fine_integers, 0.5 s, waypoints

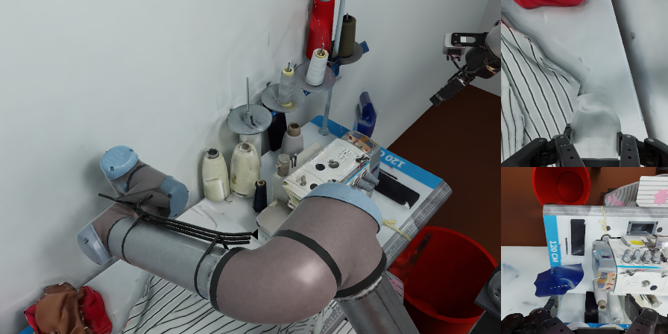R 369 -369 422, 47 -2 -88, -2 100 -3, 88. L 730 219 95, -7 -18 -98, 94 -33 0, 53. Camera 86 574 1038, 49 -52 -70, -72 -69 0
36870,-36851,42200,-313,26566,-330,8759,72982,21858,9474,24678,17476,-2425,5314

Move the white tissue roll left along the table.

36871,-36850,42203,-313,26565,-329,8760,73332,24679,6074,24829,17252,-2435,8748
